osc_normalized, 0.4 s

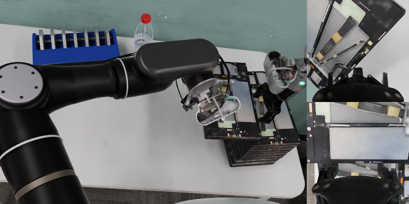R 413 -217 230, 5 18 -98, 100 -4 5, 70. L 439 -45 226, 28 -31 -91, -51 75 -41, 0. Camera -4 206 932, 52 -15 -84, -7 -99 13

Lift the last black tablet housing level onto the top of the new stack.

[0.018, -0.529, -0.031, 0.004, -0.059, 0.051, -1.00, -0.014, -0.524, -0.028, -0.110, -0.123, 0.049, 1.00]
